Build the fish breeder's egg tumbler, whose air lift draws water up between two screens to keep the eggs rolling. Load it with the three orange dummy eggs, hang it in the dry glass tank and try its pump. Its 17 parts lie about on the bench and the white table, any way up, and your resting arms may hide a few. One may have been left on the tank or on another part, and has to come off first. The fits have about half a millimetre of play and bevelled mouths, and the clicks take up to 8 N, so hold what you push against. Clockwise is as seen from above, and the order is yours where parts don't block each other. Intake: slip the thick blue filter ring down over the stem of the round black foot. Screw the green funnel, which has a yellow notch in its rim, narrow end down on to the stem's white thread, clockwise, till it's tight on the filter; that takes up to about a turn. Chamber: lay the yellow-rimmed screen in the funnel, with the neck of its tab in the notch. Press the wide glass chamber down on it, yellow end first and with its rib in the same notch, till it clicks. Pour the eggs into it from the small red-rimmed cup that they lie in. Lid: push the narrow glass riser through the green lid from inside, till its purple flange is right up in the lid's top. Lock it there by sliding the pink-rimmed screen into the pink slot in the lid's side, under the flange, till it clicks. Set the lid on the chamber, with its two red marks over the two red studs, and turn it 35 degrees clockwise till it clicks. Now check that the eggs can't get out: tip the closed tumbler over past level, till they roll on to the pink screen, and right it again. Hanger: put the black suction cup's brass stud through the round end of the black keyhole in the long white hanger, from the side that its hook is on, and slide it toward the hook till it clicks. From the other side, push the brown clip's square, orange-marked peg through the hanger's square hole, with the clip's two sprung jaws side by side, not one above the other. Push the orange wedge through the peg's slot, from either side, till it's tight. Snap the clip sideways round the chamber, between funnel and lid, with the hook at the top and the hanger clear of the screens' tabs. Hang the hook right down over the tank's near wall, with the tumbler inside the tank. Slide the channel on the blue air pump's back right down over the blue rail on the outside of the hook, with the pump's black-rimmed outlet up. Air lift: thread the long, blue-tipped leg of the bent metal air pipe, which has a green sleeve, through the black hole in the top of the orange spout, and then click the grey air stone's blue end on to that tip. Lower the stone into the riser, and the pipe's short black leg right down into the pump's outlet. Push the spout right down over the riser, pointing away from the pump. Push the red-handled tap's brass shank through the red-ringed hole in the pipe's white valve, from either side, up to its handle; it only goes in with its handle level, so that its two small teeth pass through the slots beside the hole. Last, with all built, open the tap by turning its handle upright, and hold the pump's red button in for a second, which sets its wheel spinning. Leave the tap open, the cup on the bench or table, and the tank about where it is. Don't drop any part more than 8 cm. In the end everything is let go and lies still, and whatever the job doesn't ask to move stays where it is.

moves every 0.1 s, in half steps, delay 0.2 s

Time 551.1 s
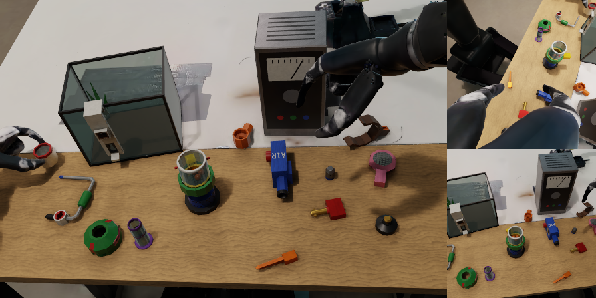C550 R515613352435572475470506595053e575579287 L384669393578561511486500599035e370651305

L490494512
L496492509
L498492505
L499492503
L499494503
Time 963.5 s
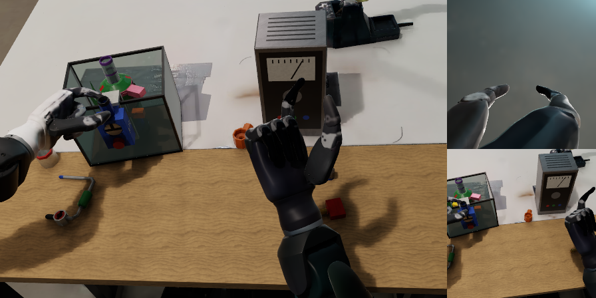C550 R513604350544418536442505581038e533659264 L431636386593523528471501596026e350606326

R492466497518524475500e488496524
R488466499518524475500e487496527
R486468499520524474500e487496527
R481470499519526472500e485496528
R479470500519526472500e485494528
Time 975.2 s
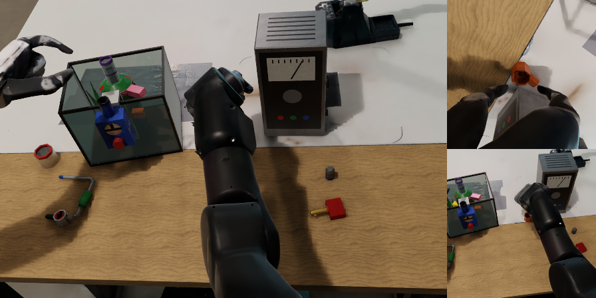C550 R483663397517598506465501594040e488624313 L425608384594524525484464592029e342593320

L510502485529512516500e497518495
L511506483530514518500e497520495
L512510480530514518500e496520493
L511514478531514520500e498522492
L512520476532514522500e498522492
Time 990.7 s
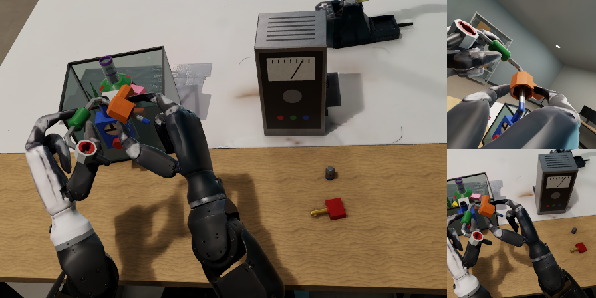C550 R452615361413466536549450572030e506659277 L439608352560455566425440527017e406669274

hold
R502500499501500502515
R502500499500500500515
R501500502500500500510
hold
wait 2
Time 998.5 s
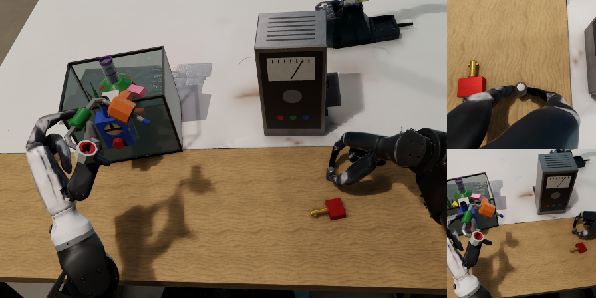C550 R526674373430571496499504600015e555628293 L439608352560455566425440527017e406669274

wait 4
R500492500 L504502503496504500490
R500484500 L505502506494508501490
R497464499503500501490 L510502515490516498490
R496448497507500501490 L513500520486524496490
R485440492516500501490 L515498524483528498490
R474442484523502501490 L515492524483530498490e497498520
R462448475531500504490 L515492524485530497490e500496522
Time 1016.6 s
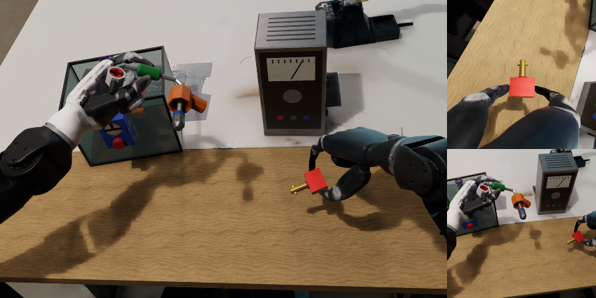C550 R516649355445584503469477592034e566629277 L457609374595469495503494600017e367636321

R455426505532480488490
R458426506532480488490
R460426505532478488490
R461426507532478488490 Le493490504
R461426507535480489490 Le493490504
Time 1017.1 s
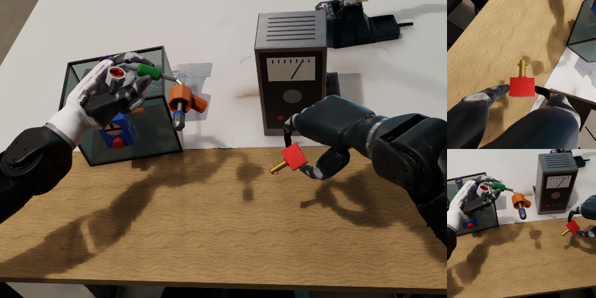C550 R507635355453587516452460578034e566626281 L457610374595469495503494600017e367635321

R459426508533480489490
R457426504530478489490
R458424506532476488490
R458422506532476488490
R457422504532476488490
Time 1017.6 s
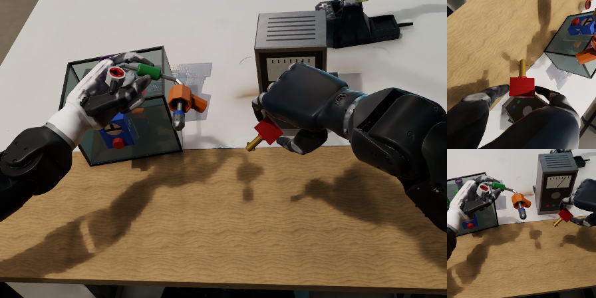C550 R499621356458586529438449560034e565622286 L457609374595469495503494600017e366635321

R455420505533476489490
R470446502521484493490
R470446502520484492490e504450525 L506504495496498502490
R463436503526480489490e506436529 L514508488
R477444503522484491490 L515506485
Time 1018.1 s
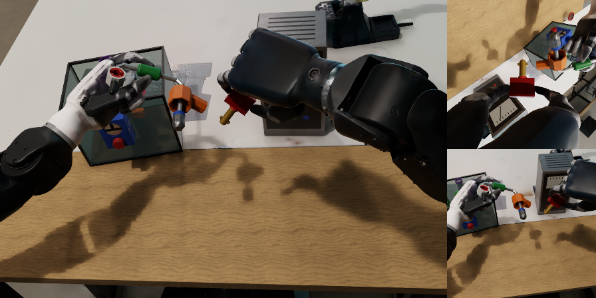C550 R490608356459582540424445535034e564614294 L457610375595469497501495600017e367635322

R477446503520486492490 L533512473491500505490
R470448502522482491490 L549522461486498507490
R468460499519484492490e502446517 L564520446484502504490
R471478497512492496490e509452509 L563518449486502503490e538498521
R487492498507498496490 L553514459488502504490e529486525
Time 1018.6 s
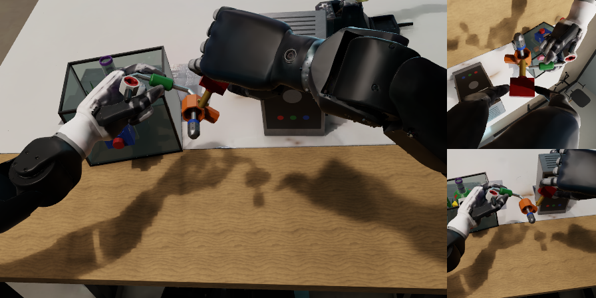C550 R483597356458577548417446514034e564605298 L464614369596474503498504600017e371636323

R491492496506498499490 L543506466493504504490
R494494497e508474498 L535502472494502501490
R494498497e510468497 L531506473494502501490
R499494498 L528506476e516488517
R497490499 L524506481496502502490e510482519
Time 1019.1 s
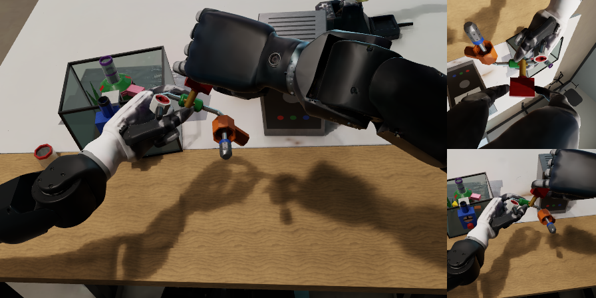C550 R481599356459577549416447512034e565599299 L473617362597477506497513599017e378636326

R496492497 L518500486
R496492497e506474499 L512498489498502501490
R497492499e508470498 L515502485
R500490500 L517504484496502502490
R499488498 L515504485e512492510
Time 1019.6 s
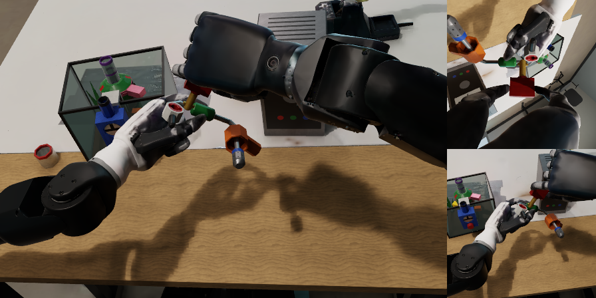C550 R481599356459577550416447512034e566596298 L476618360597478506497515599017e380635328

R499494498 L511500490e505490509
Re502484499 L506496495
L503496496
L501498497
hold
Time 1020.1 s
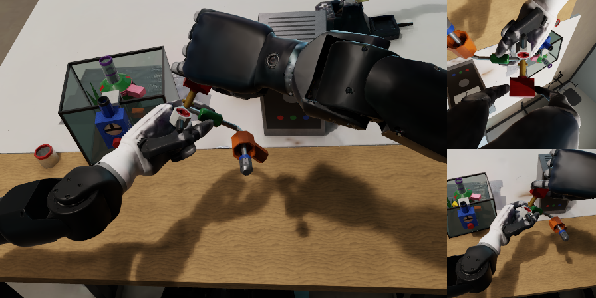C550 R481598356459576550416447511034e567594298 L478619358598479506498517599017e382634329

hold
hold
hold
hold
R497504499
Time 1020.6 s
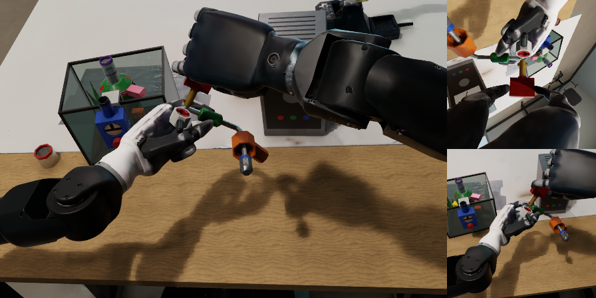C550 R481597356459576550416447511033e567593298 L478619358598479506498517599017e382634329

R496506497499498503490
R493510495
R495516494
R495516494e502500499
R494516497e502498499
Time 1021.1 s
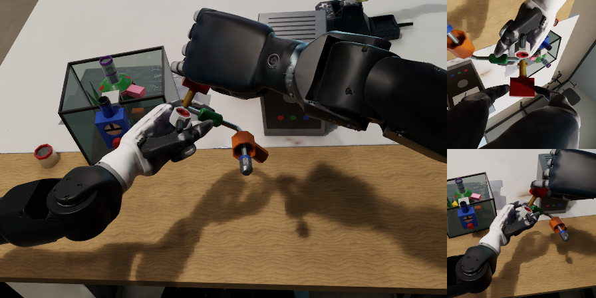C550 R480598355458575550417446511033e567593298 L478619358598479506498517599017e382634329

R494514497
R494512497
R495512498
R495512498
R496510497
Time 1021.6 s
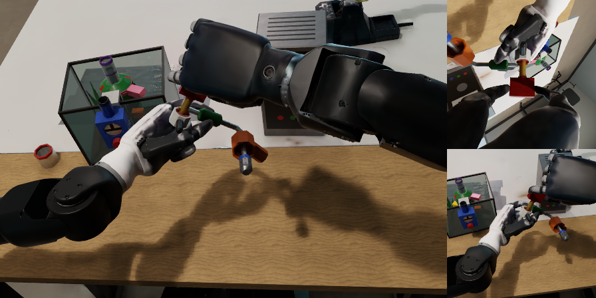C550 R479600354457575550417446511033e567594298 L478619358598479506497517599017e382634329

R499506498
R500506500
R500506500
R500504500
hold
hold
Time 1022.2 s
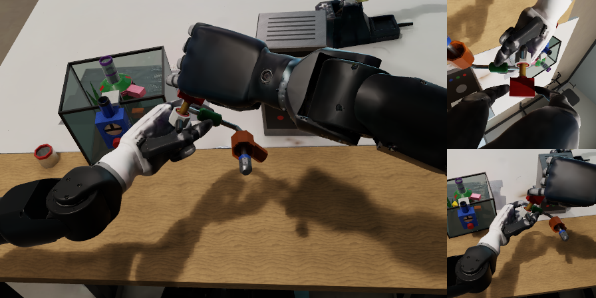C550 R478601354457575550417446510033e567594298 L478619358598479506497516599017e382634329

hold
R498504501
R497506499
R494510497500502500490
R491512496
R494510497
R494508497497502499490
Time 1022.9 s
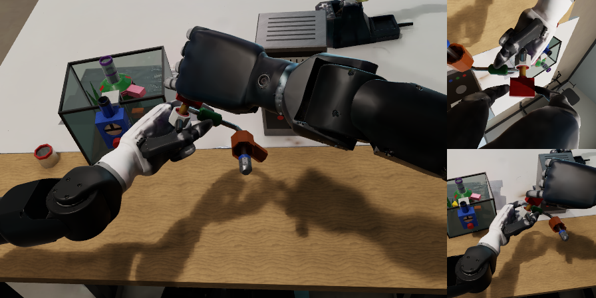C550 R477602353458575551417446511033e566596298 L478619358598479506497517599017e382634329

R493510495
R493508495
R494506497
R495506498
R496504497
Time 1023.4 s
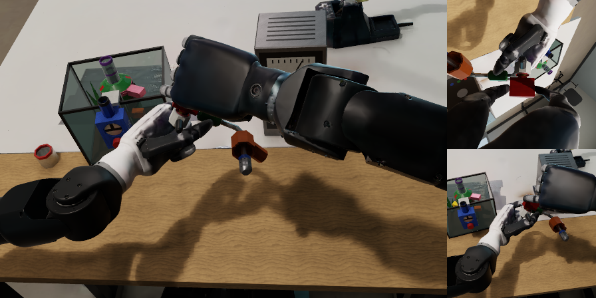C550 R476604353458576550417446512033e565597299 L478619358598479506497517599017e382634329

hold
hold
hold
R499500498500500500514
R499500498500500500514
R499500498500500500510
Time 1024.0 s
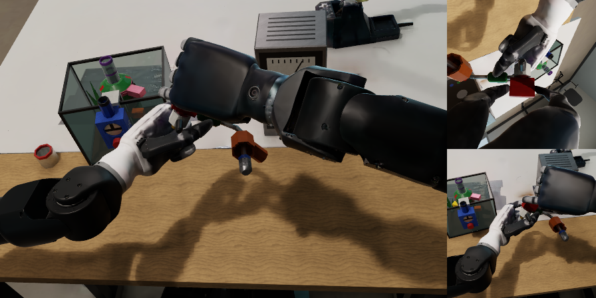C550 R475604353458576550417446512033e565597299 L478619358598479506497516599017e382634329

hold
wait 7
R504494498
R506486495
R510472488
R515460485
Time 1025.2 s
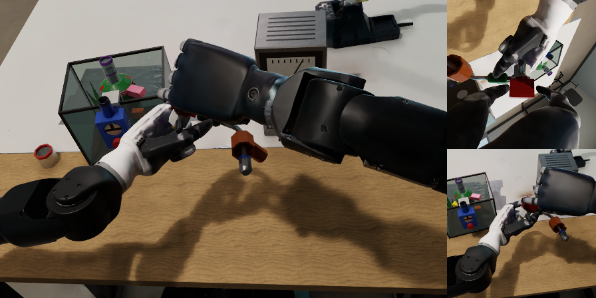C550 R475604352458576550417446513037e565596299 L478619358598479506497516599017e382634329

R515460490
R512468493
R507482496
R504490498
hold
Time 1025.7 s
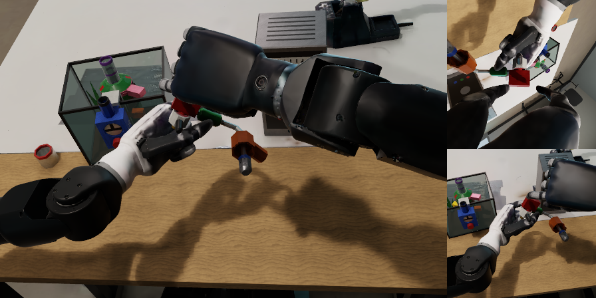C550 R478598349458576550417446513037e567593297 L478619358598479506497517599017e382634329

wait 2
L490496507503498501490
L478492514508494503490
L459486529516490505490
L443480537522488507490
L451484532516490505490
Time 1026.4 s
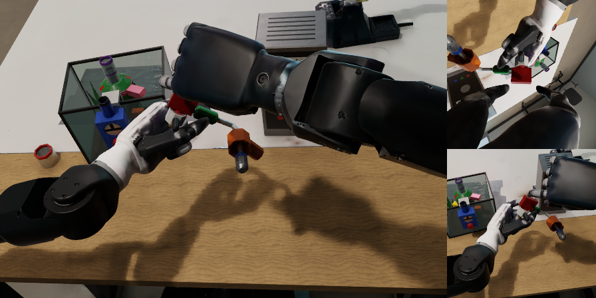C550 R478597349458576550417446513037e568592297 L475618361598480508494511599017e379632329

L450484533517488507490
L445480538523486508490
L451484535519488506490
L449484536520486508490
L444480539524484512490
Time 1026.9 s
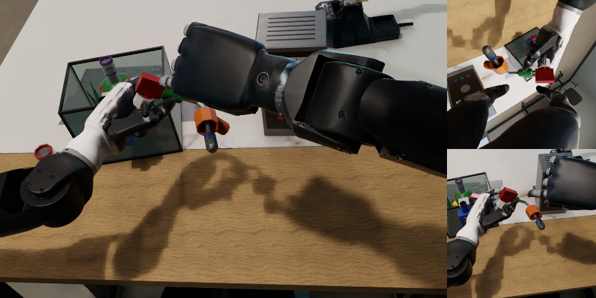C550 R478597349458576550417446513037e568592297 L463614369598484515484495599017e370628328

L457486530518488509490
L457486530519488510490
L451480535526486511490
L444474539530484514490
L442476540529482516490
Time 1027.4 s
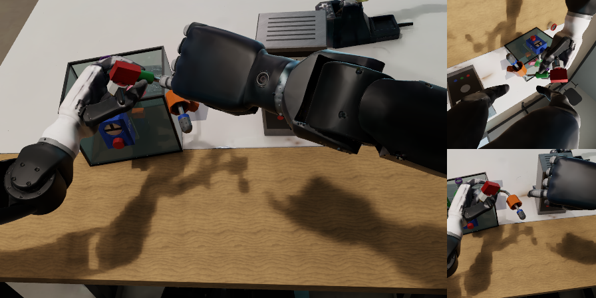C550 R478597349458576550417446513037e568592297 L452610376597489523475474593017e363624327

L448476534530482518490e477494487
L450474533532484517490e482500487
L451482532528484515490
L452488530525482518490
L457484525526482520490
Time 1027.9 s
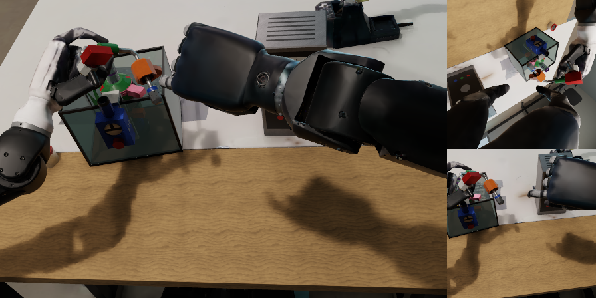C550 R478597349458576550417446513037e568592297 L440605385594494534468446578017e358621325

L460484523528482519490
L465480523528484519490e494502492
L468480521528484519490e496506493
L470486520526484520490
L475492518525484521490
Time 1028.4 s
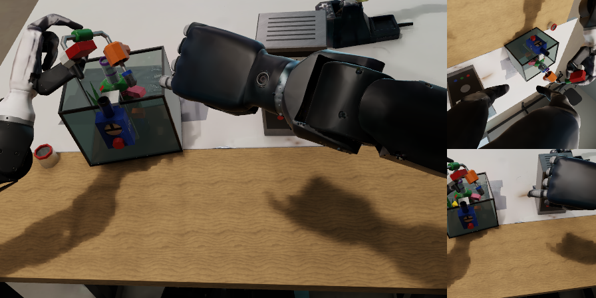C550 R478597349458576550417446513037e568592297 L432601390589500546470424557017e355619324

L476490515526484520490
L480486513527484522490e501508497
L486486512528484524490e505512497
L487492514525484521490
L494502510523486522490
